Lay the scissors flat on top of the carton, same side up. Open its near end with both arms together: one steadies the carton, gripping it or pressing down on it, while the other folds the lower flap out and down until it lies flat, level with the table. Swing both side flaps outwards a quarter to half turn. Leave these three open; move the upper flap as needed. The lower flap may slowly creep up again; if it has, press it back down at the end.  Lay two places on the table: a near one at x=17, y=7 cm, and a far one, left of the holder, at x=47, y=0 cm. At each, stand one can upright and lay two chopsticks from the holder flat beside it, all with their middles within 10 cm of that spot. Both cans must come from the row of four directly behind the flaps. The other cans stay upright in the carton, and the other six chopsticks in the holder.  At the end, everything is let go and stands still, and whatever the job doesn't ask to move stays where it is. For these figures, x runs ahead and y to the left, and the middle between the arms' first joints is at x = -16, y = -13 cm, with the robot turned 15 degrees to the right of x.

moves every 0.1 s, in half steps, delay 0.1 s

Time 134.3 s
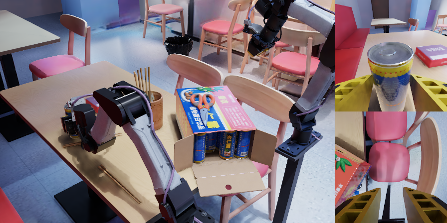C531 R586619558473590534576498565030 L412659508450511586587500550049

L506510503
L506510503
L506510503
L506510503
L506510503
L504508501
L503508500
L501508499
L503508500
L503508500
L503508500
L503508500
L503508500
L503508500
L501508499499500499524
L501508499499500499524
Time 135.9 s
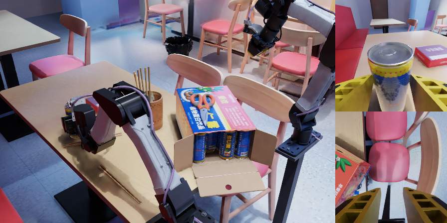C531 R586619558473590534576498565030 L412659508451511586587500549050

L501508499499500499521
L497492497
L494476497504496507500
L494472497505496509500
L508460473505496509500
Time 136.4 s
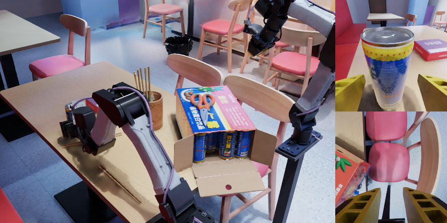C531 R586619558473590534576498565030 L413663508453516587588498548071

L521448449505496509500
L528436443505496509500
L532402444512496516500
L534386445515496519500
L541396444514496517500
